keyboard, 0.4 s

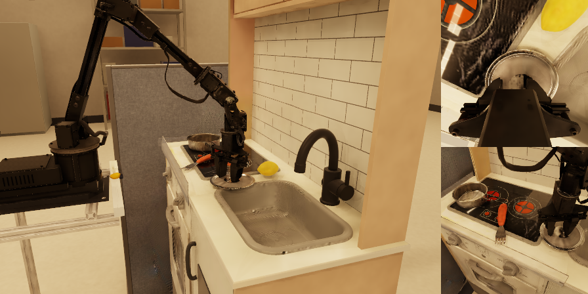R 17 266 677, 0 100 -1, 77 -1 -63, 31. Camera 287, 0 29 96, 100 0 0

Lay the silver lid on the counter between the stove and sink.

> a6 r52 j1
